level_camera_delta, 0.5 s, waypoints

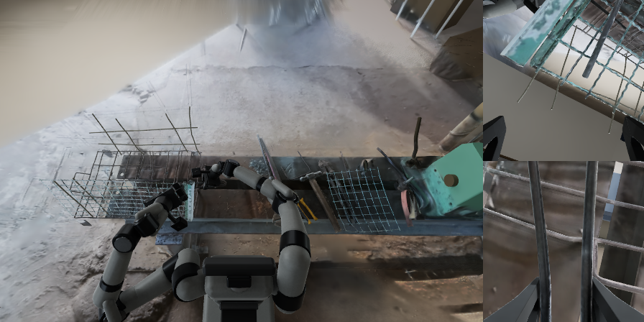R -169 1134 592, -51 84 -17, -24 4 97, 36. L -244 827 403, -1 63 78, -86 39 -33, 89. Camera 1231, 1 84 54, 100 -1 0

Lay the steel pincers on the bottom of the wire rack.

R396516466490508506464
